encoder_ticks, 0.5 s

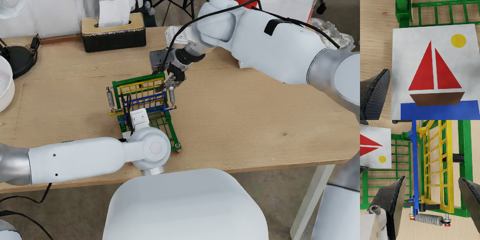R joints 64 67 -100 71 65 -10 -48, 638 -14 245, 27 48 -83, 92 11 37, 44. L joints -32 -64 76 -102 -139 -7 -76, 581 52 66, 63 10 -77, 17 -99 1, 77. Camera -122 22 1037, 62 -8 -78, -13 -99 0
2776,2806,907,2861,2791,1931,1501,44,1682,1319,2909,882,470,1965,1182,77

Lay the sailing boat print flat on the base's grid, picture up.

2776,2806,907,2862,2791,1931,1501,44,1687,1226,2939,1007,448,1966,1225,37
